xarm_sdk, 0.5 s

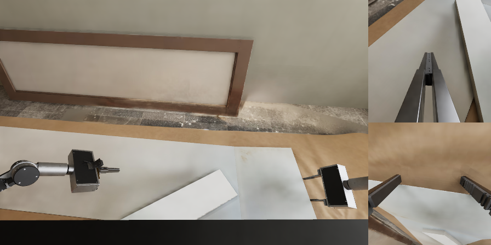R 456 -586 30, 26 27 -93, -96 16 -22, 92. L 490 293 164, 33 -63 -70, -88 -47 0, 0. Base. Camera 143 -2 865, 66 0 -75, 0 -100 0
right.set_servo_cartesian([455.8, -585.6, 29.6, -166.6, 17.6, -95.2])
right.set_gripper_position(848)
left.set_servo_cartesian([490.2, 293.0, 163.6, 179.7, -45.3, -62.0])
left.set_gripper_position(0)
base.move(0.0, 0.0, 0.0)

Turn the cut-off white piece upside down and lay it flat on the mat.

right.set_servo_cartesian([456.8, -584.4, 44.5, -160.4, 27.8, -94.8])
right.set_gripper_position(850)
left.set_servo_cartesian([490.2, 293.1, 163.5, 179.8, -45.1, -62.0])
base.move(0.0, 0.0, 0.1)
